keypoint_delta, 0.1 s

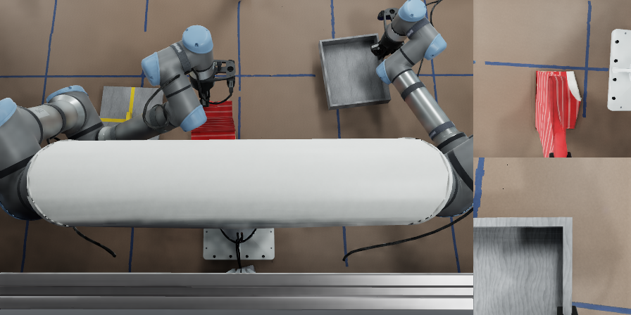R 547 1496 785, 0 100 -1, 99 0 11, 9. L -113 1275 509, 0 98 -18, 4 -18 -98, 12. Camera 1602, -1 97 24, 100 1 0

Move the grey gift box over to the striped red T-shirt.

R368523524515500501497499499 L500500500500502512501498489
